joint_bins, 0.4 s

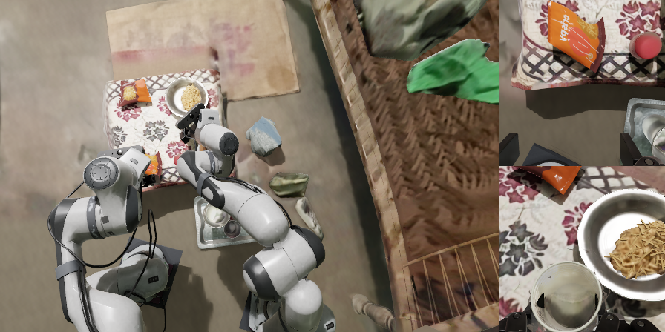R joints 33 38 13 -99 24 168 -45, 573 280 238, 26 51 -82, 89 -46 -1, 50. L joints 31 -50 -15 -157 -12 107 -5, 287 345 401, -1 0 -100, 48 -88 0, 88. Camera 289 115 1386, 17 -10 -98, 28 -95 15

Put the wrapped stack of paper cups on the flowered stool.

127 130 129 128 128 130 127 31 128 128 128 128 128 128 128 255
